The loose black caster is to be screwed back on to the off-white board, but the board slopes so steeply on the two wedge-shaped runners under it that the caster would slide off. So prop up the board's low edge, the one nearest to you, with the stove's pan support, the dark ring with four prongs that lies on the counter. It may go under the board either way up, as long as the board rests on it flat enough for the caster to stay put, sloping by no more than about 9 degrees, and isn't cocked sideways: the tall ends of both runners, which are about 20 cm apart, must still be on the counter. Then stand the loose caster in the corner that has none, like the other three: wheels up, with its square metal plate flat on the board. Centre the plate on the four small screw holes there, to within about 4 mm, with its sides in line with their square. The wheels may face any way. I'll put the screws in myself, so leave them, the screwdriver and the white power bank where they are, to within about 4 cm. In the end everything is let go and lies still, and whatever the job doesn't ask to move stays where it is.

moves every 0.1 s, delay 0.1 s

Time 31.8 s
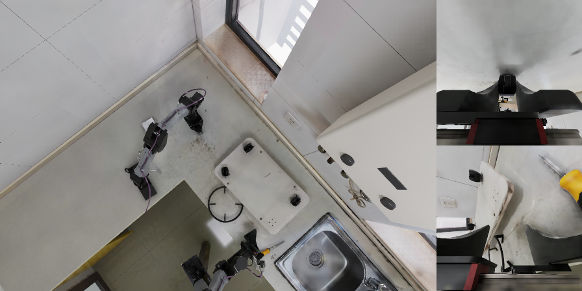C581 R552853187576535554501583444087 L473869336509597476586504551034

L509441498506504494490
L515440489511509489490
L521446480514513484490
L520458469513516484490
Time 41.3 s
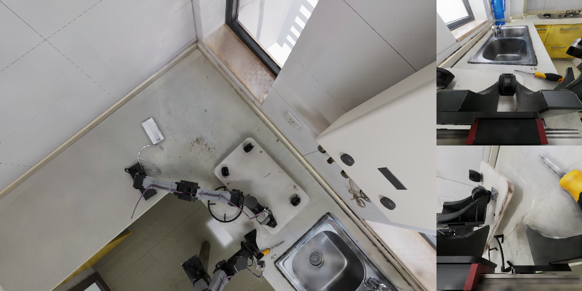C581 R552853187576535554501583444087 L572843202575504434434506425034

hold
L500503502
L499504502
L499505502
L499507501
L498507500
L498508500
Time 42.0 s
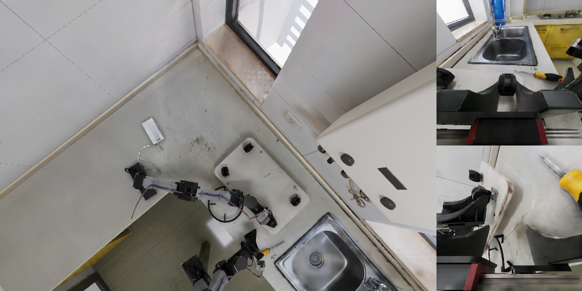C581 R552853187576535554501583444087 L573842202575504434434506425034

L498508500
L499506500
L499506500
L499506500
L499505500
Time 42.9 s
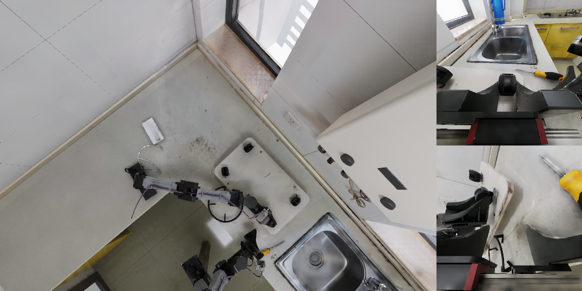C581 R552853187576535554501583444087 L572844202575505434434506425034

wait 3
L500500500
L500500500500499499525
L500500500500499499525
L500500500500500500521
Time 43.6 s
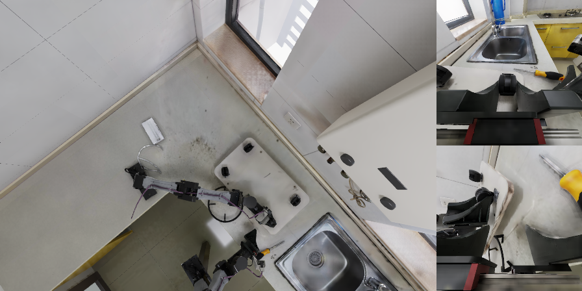C581 R552853187576535554501583444087 L572845202575505434434506425046

L501495500
L501494500
L501494499
L501494499
L501494500
L501494500
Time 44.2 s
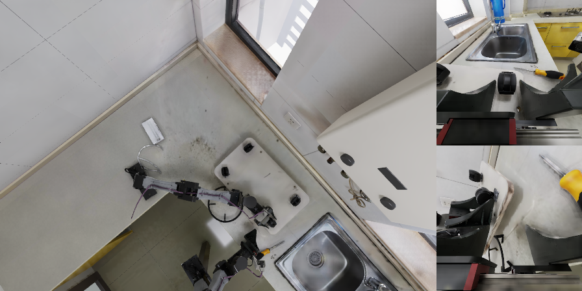C581 R552853187576535554501583444087 L572846202575505434434506425058

L494494506
L487495512
L479494518
L476480524
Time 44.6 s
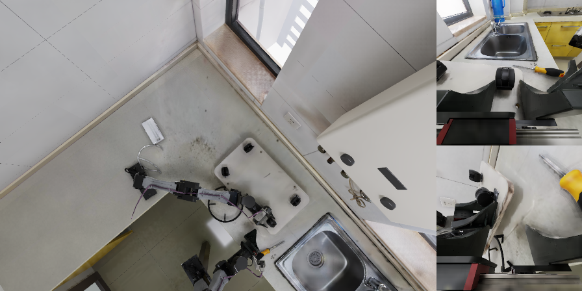C581 R552853187576535554501583444087 L570849202575505434434506425058

L472469528
L469460528
L466450524499500497500
L465444520499501496500
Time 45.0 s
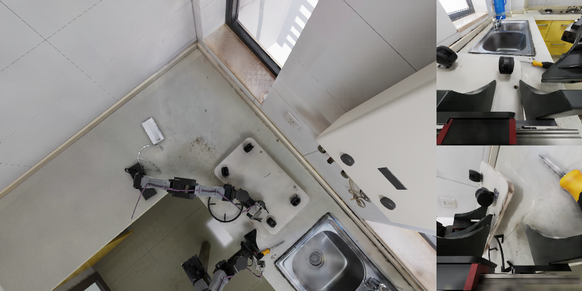C581 R552853187576535554501583444087 L561846210576507436435504424058

L470451515499502496500
L475460512499502497500
L483476508
L488486505
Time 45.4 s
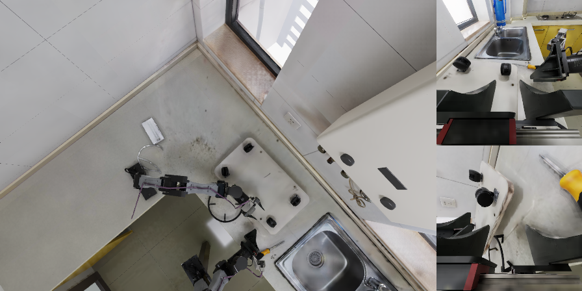C581 R552853187576535554501583444087 L554834214576505435435506424058

L492490504
L492489504
L495487504
L497488503
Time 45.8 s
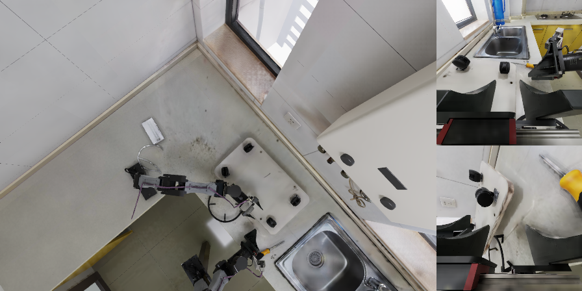C581 R552853187576535554501583444087 L552833215576505435435505425058

L499492501
hold
L500504500
L500504500
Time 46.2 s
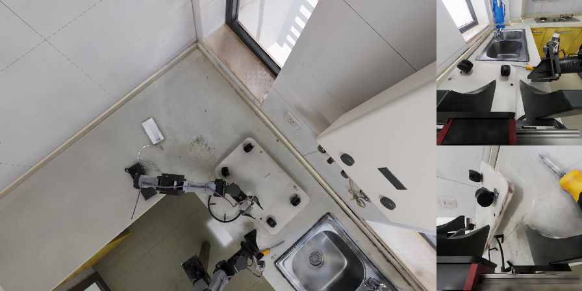C581 R552853187576535554501583444087 L552830216575503434434506425058

L500503500
L500503500
L500503500
L500502500
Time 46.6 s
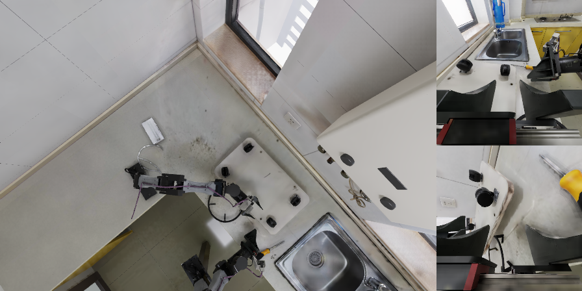C581 R552853187576535554501583444087 L551830216575504434434506425058

hold
hold
hold
hold
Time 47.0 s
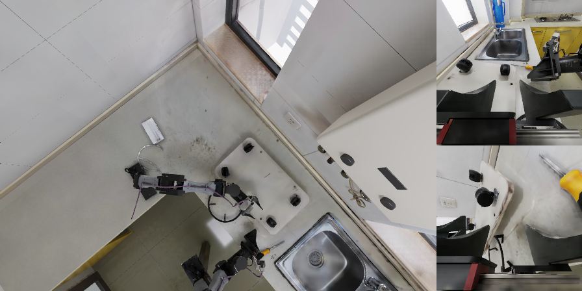C581 R552853187576535554501583444087 L551830216575504434434506425058

hold
hold
hold
hold
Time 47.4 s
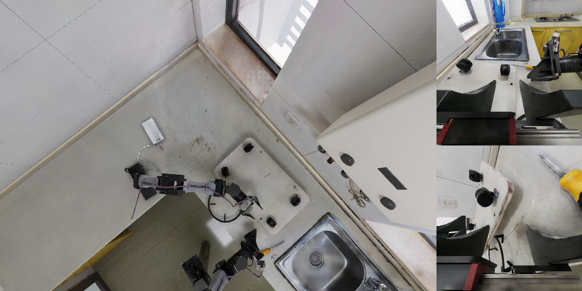C581 R552853187576535554501583444087 L551830216575504434434506425058

done
